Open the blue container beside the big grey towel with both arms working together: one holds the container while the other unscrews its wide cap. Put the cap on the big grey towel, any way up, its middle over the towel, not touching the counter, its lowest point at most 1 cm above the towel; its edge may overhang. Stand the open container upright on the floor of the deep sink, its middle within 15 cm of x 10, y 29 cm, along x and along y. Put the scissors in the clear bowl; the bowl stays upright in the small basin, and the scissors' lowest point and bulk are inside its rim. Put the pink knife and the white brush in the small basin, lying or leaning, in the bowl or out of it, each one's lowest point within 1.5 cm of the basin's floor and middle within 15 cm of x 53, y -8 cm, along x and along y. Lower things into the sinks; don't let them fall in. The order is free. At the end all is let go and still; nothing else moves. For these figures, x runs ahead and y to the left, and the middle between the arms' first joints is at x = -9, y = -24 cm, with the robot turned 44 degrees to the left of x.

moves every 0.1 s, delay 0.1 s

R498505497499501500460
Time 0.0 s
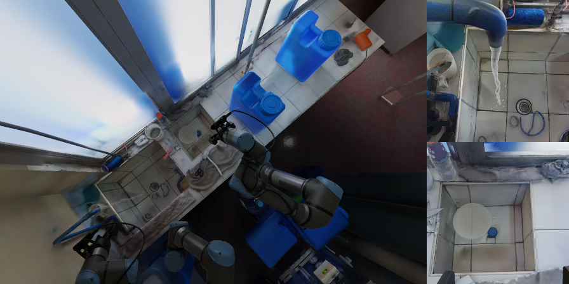C580 R504738310467587537574500567087 L371740184467588533572502569088

R496510495498503499460
R491523487496506499460
R488532482495509498466
R483545474492513498481
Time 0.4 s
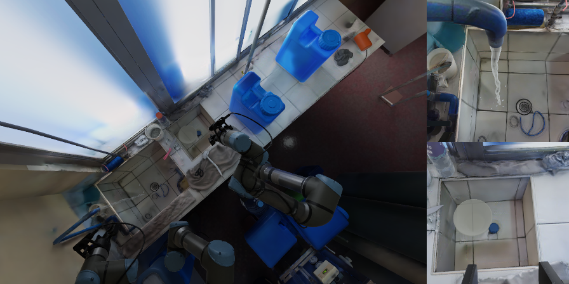C580 R503743308470589535577501563050 L371740184467588533572502569088

R481551471491515497490
R479556468490516497500
R478557468490515496500
R478557468490515496500
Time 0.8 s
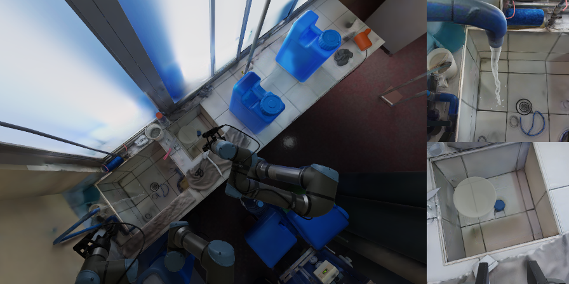C580 R496761297479593530588504548035 L371740184467588533572502569088

R478556467490516497500
R478556467490516497500
R478556467489516497500
R478557468489515496500
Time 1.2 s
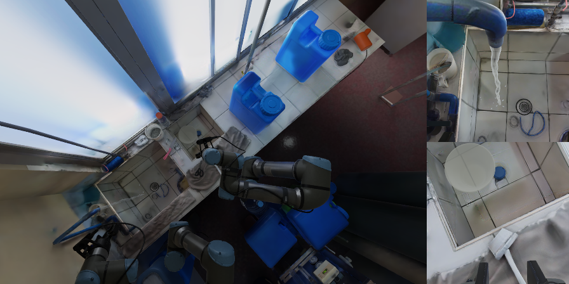C580 R488782285488597521596505529035 L371740184467588533572502569088

R478557468490516497500
R478557468490516497500
R478556467490516497500
R480550471491514497500
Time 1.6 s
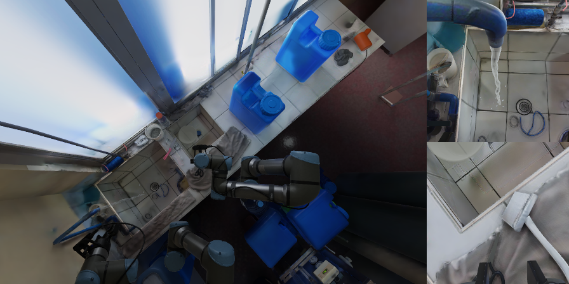C580 R480802273496599510600504509035 L371740184467588533572502569088

R483544474492512497500
R488530483495508498500
R492520488496505499500
R496508495
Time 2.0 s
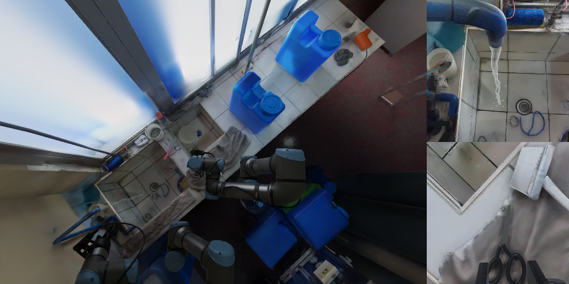C580 R475817265500600501600500495035 L371740184467588533572502569088

R499504497
hold
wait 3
R500505500500501500500
R500510501
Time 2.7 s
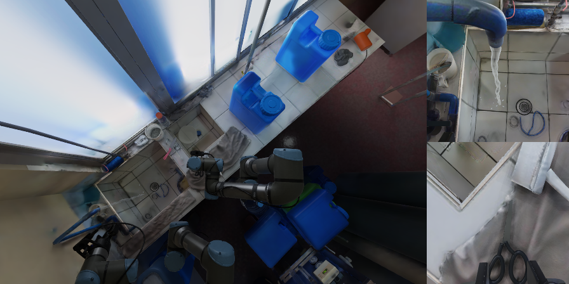C580 R475818264500600500600500493035 L371740184467588533572502569088

R502525501500504499500
R503535502500505499500
R503542502500506500500
R502541502500504500500
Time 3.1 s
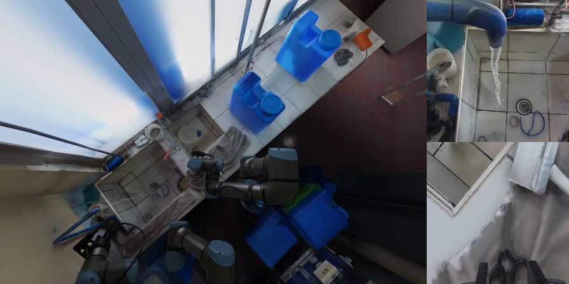C580 R475827264500600500599500489035 L371740184467588533572502569088

R502534501
R501527501
R500517501
R500513501
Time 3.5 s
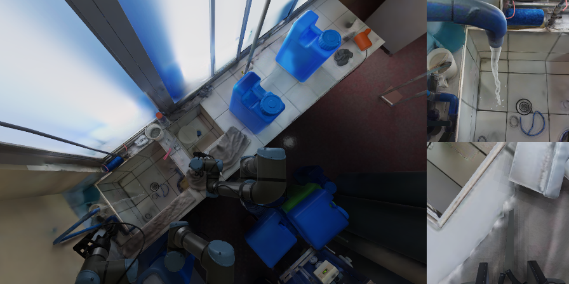C580 R475839264500600500599500486035 L371740184467588533572502569088

R501507500
R501504500
hold
hold
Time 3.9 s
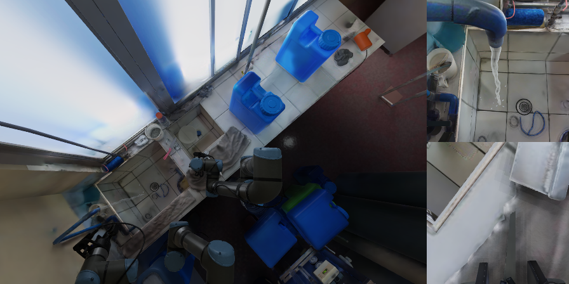C580 R475841264500600500599500486035 L371740184467588533572502569088

hold
R500500500500500500465
R500500500500500500465
R500500500500500500467
R501498500500500500483
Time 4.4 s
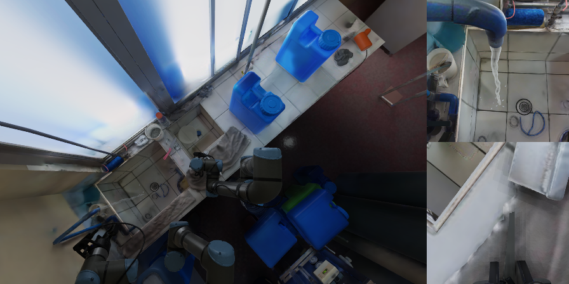C580 R476841264500600500599500486017 L371740184467588533572502569088

R500499500500500500485
R499499500500500500485
R500499500500500500485
hold
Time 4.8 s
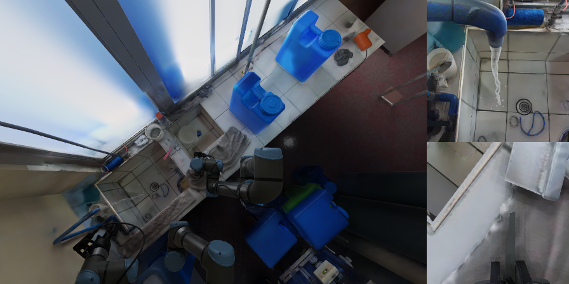C580 R476841264501600500599499486016 L371740184467588533572502569088

hold
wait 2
R501493500
R501486500
R500470500
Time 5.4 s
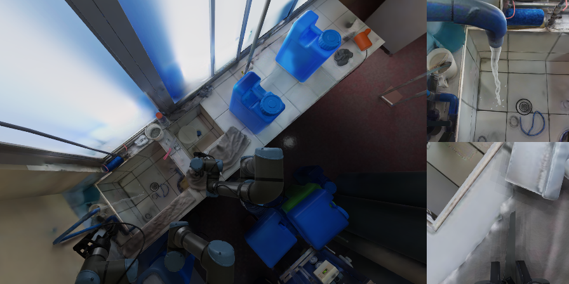C580 R476839264500600500599500486016 L371740184467588533572502569088

R499460500
R498463500
R499475500
R499490500
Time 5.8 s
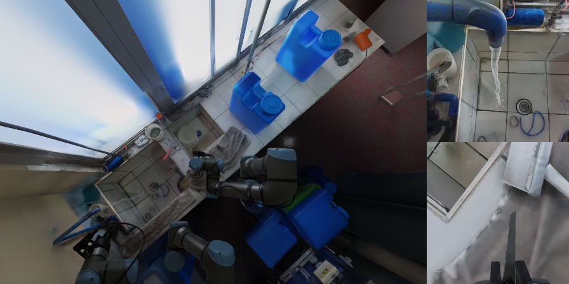C580 R476827264500600500599500486016 L371740184467588533572502569088

R499495500
hold
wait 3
R498500506
R496501511500502500490
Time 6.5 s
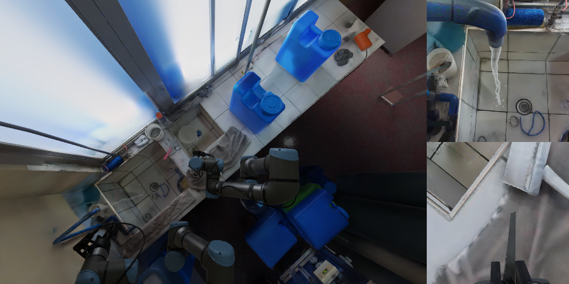C580 R476825265500600500599500486015 L371740184467588533572502569088

R490501526500505500490
R485501537500508500490
R479502552500511500490
R477502559500512500490
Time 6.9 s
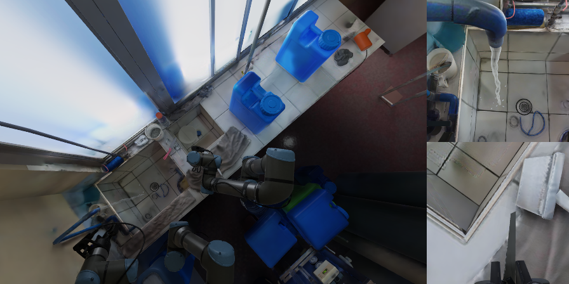C580 R472826274500600500598500479015 L371740184467588533572502569088

R475503564500513500490
R475502565500513500490
R476503565500513500490
R476503565500513500490
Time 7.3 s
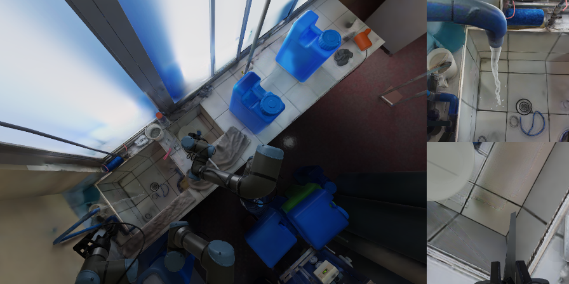C580 R462827297500600500593500464015 L371740184467588533572502569088

R476503564500513500490
R476503564500513500490
R477511563500513500490
R477520561500512500490
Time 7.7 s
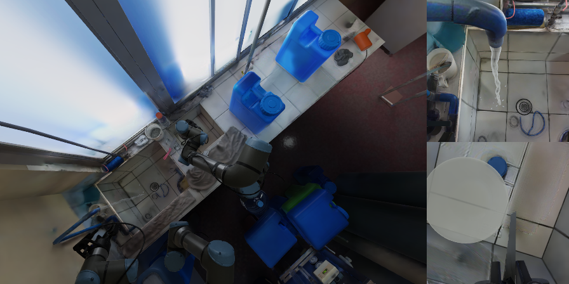C580 R453828320500600500586500449015 L371740184467588533572502569088

R482539548500510499490
R486552537500507500490
R494565519500504500490
R497567510
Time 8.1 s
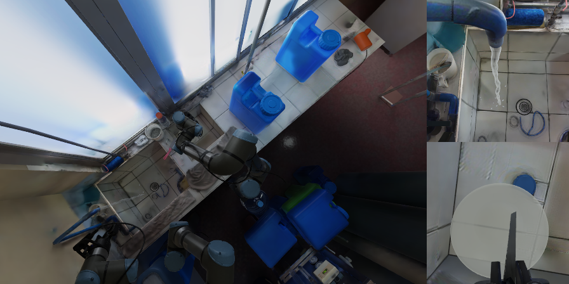C580 R446842336500600500580500440015 L371740184467588533572502569088

R501569501
R501570500
R502559500
R501548499
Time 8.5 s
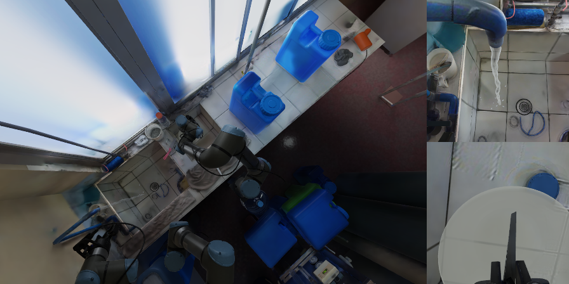C580 R445866338500600500579500439015 L371740184467588533572502569088

R501530499
R501522500
R501510500
R500505500
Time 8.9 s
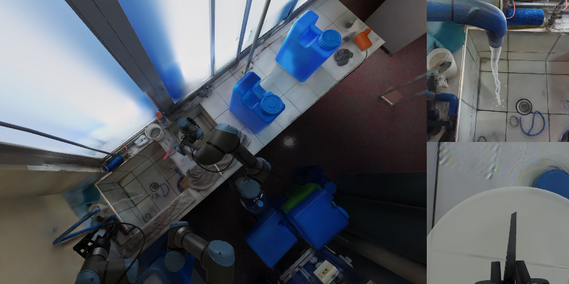C580 R446877338500600500579500439015 L371740184467588533572502569088

R500501500500500500514
R501501500500500500514
R501501500500500500514
R501501500500500500505
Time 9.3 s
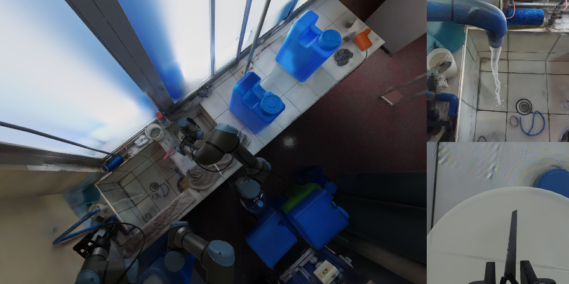C580 R446878338500600500579500439026 L371740184467588533572502569088

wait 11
R500494500
R500488500
R500465500
R499447500
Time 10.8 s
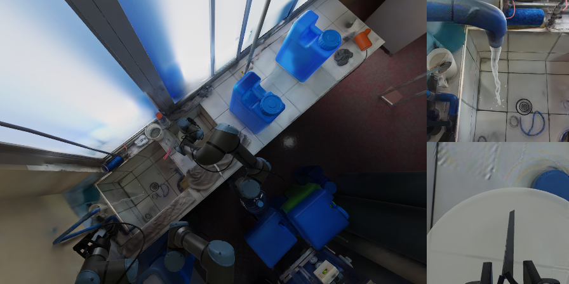C580 R446875337500600500579500439029 L371740184467588533572502569088

R499432500
R499431500
R497429500
R496429498
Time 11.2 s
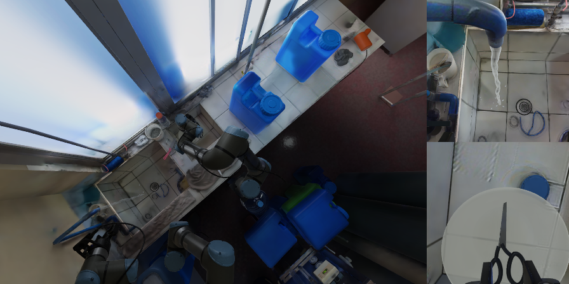C580 R446853337500600500579500439029 L371740184467588533572502569088

R489434487500499500506
R482439477500498500506
R471455462500496500506
R466466454500495501500
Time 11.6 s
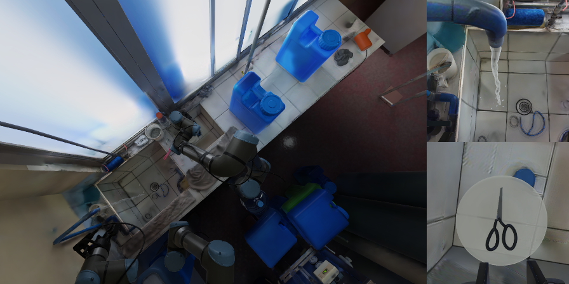C580 R442831332501600500580499440035 L371740184467588533572502569088

R461479447500495501500
R460482446500495501500
R460485445501495500500
R460484445501495500500
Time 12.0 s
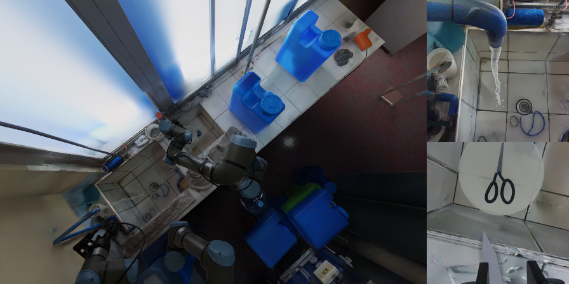C580 R429824313500600500584499445035 L371740184467588533572502569088

R465486452500495500500
R469487458500496501500
R479491471
R485494479500498500500
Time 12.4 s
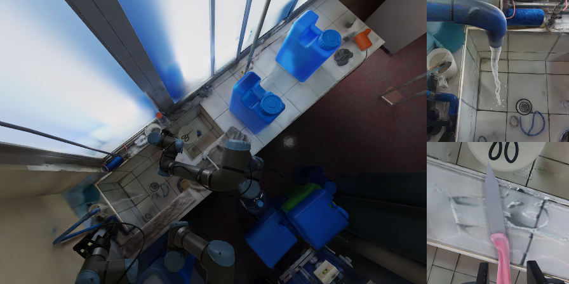C580 R417819296500600500587500450035 L371740184467588533572502569088

R493496492
R496498496
hold
hold
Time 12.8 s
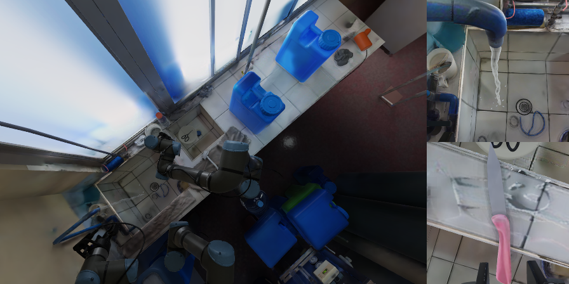C580 R415818293500600500587500452035 L371740184467588533572502569088

hold
R500505500
R501510500
R502526500
R503537500
R504546500
R503546500
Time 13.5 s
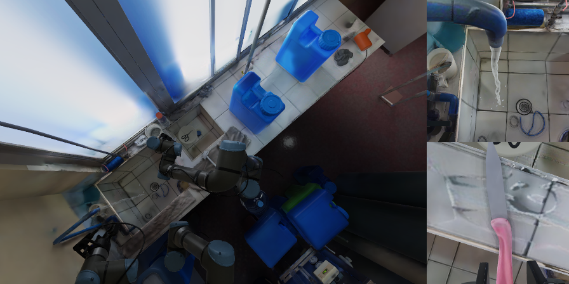C580 R415828293500600500587500452035 L371740184467588533572502569088

R503539501
R501531501
R501519501
R501514500
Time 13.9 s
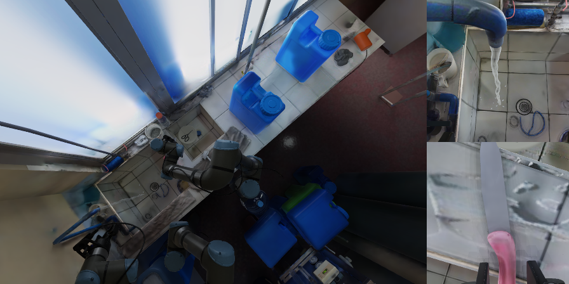C580 R416841293500600500588500452035 L371740184467588533572502569088

R501507500
R501504500
R501501500500499500465
R501500500500499500465
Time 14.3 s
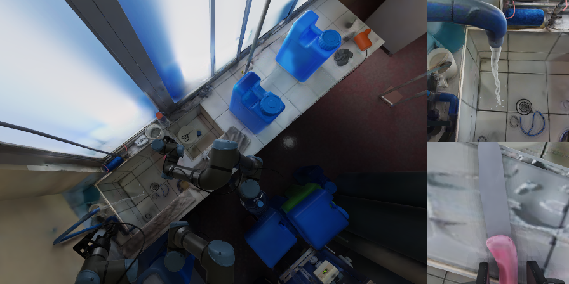C580 R416843293500600500588500452034 L371740184467588533572502569088

R501500500500500500467
R500500500500500500480
R500500500500500500480
R500500500500500500480
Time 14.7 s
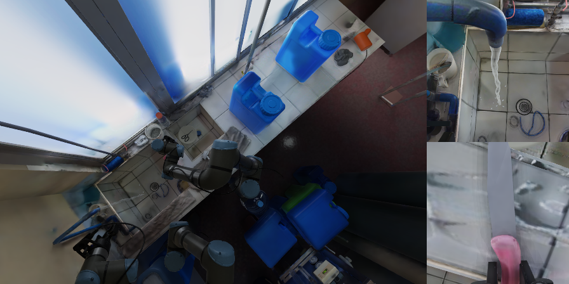C580 R416843293500600500588500452020 L371740184467588533572502569088

hold
hold
hold
hold
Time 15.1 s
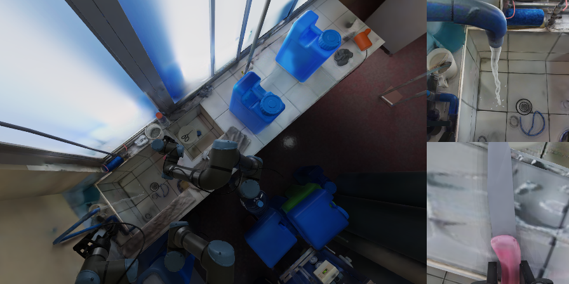C580 R416843293500600500588500452020 L371740184467588533572502569088

R500493500
R500486500
R500469500
R499458501
R498462501
R498473501
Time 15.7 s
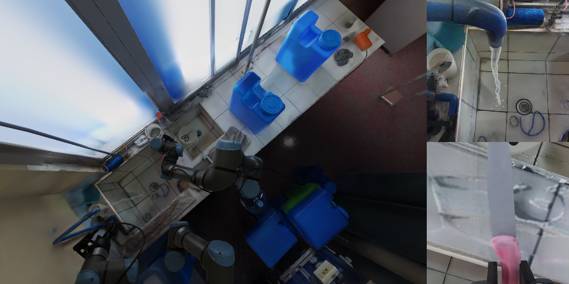C580 R416833293501600500588499452020 L371740184467588533572502569088

R499488500
R499493500
R499498500
hold
